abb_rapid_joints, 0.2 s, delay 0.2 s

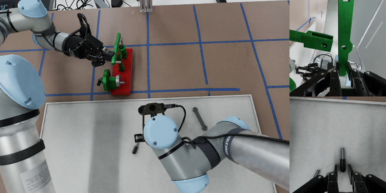R joints 122 -74 129 -157 -94 26, 352 -14 27, 18 4 -98, 10 -99 -2, 25. L joints -80 -145 -58 -166 34 84, 602 124 190, -38 -92 10, 25 0 97, 20. Camera 176 -4 792, 41 2 -91, -2 -100 -4
T_ROB_R: MoveAbsJ [122.2,-74.0,129.4,-156.9,-94.2,26.0], vmax, fine, tool0;
T_ROB_R: g_MoveTo 25.1;
T_ROB_L: MoveAbsJ [-79.7,-145.0,-57.8,-165.8,34.1,84.1], vmax, fine, tool0;
T_ROB_L: g_MoveTo 20.0;

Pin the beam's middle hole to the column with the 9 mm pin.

T_ROB_R: MoveAbsJ [122.1,-73.8,129.4,-157.0,-94.1,25.9], vmax, fine, tool0;
T_ROB_R: g_MoveTo 22.8;
T_ROB_L: g_MoveTo 0.4;
